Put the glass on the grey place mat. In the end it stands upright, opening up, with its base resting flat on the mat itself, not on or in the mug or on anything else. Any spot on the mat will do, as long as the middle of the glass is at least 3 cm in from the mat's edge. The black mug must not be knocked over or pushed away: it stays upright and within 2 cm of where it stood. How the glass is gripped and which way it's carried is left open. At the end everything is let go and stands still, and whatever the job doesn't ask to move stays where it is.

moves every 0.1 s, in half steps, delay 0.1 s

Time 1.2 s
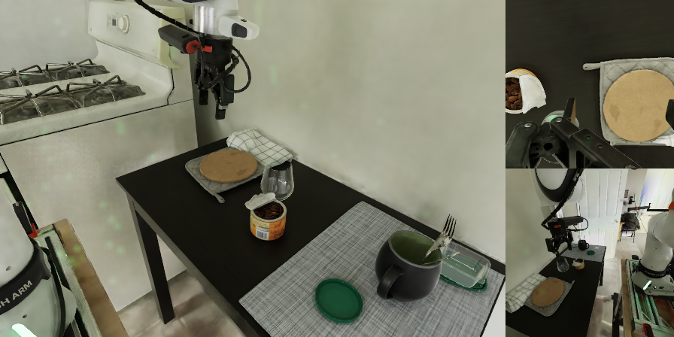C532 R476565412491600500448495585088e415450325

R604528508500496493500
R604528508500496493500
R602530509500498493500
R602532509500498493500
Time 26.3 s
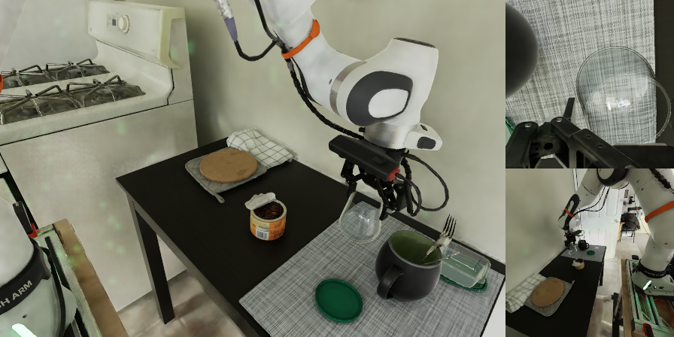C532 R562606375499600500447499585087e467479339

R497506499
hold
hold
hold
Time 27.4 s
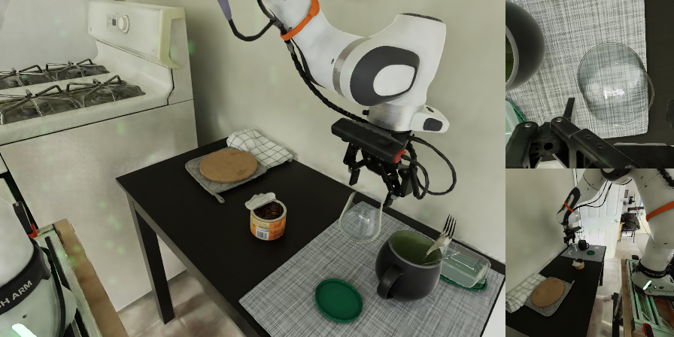C532 R562592376500600501446499584087e463474337

R498430497
R499468498
R501492497
hold
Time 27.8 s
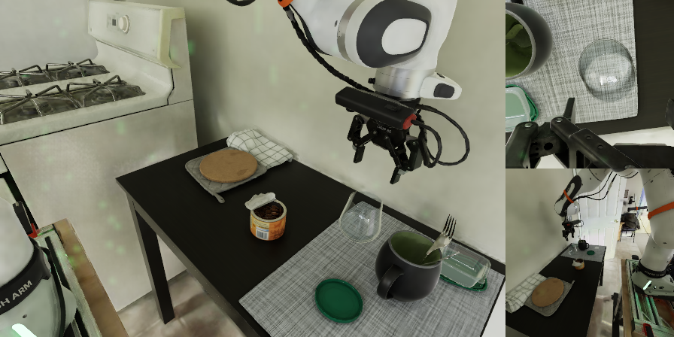C532 R562582376500600501446499584087e459470335

R502504499
R503504498
R504502500
R504502500
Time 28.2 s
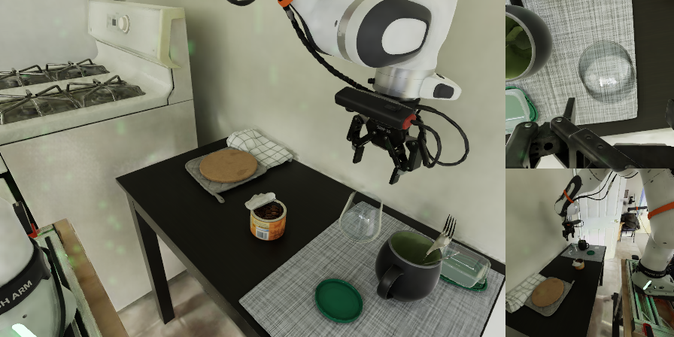C532 R561583375499600501446499584087e459470335

R506502501
R507502503
R507502503
R506500501
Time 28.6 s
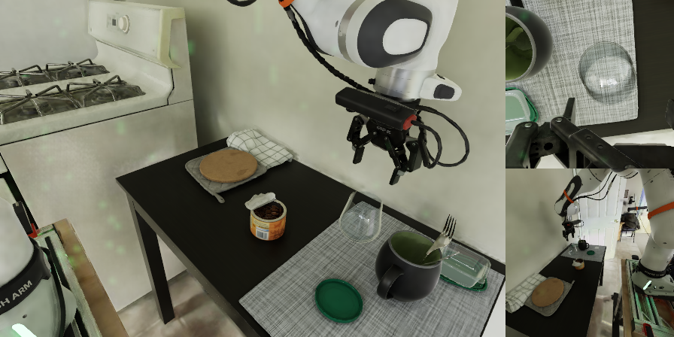C532 R562583375499600500447499584087e459470335

hold
hold
hold
hold
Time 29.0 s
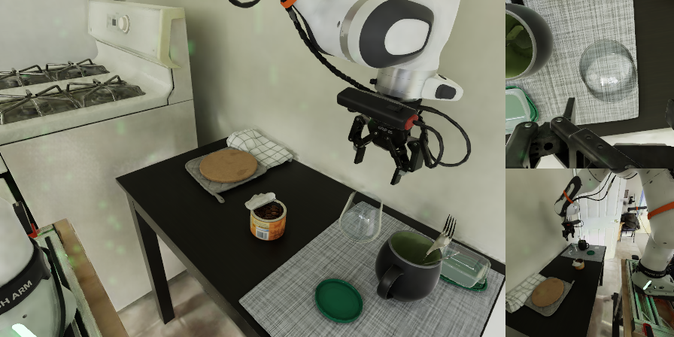C532 R562583375499600500447499585087e460470336

hold
hold
hold
hold
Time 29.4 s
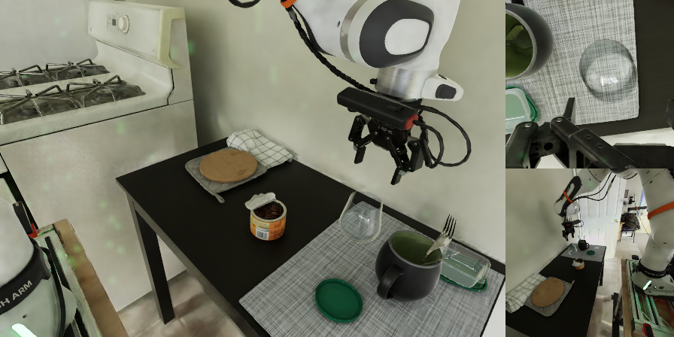C532 R562583375499600500447499585087e460470336

hold
hold
hold
hold
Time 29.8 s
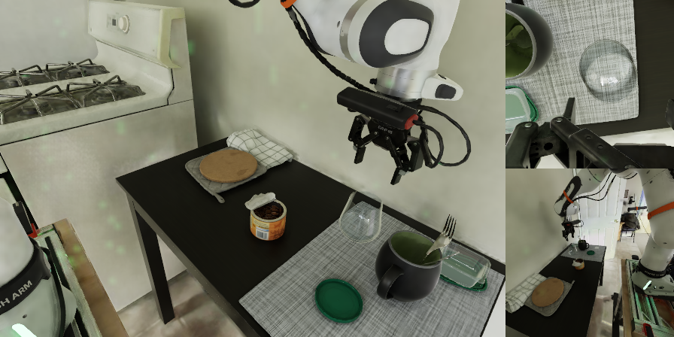C532 R562583375499600500446499584087e460470336

hold
hold
hold
hold
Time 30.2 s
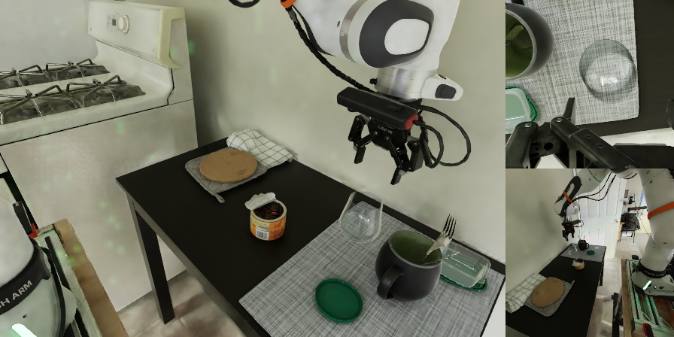C532 R562583375499600500446499584087e460470336

done
